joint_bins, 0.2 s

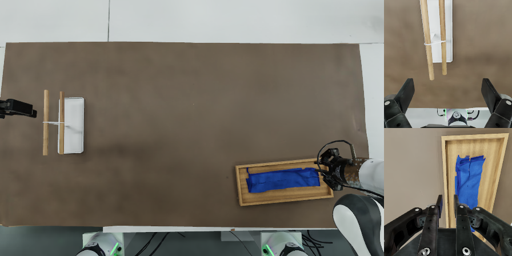R joints 2 -28 -9 -149 -3 123 83, 389 -448 148, 2 3 -100, -100 -6 -3, 22. L joints -4 1 7 -94 -1 92 7, 549 489 306, -7 -2 -100, 2 -100 2, 89. Camera 457 -3 878, 10 0 -100, 0 -100 0

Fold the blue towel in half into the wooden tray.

128 128 128 127 128 129 128 64 128 128 128 128 128 128 128 255
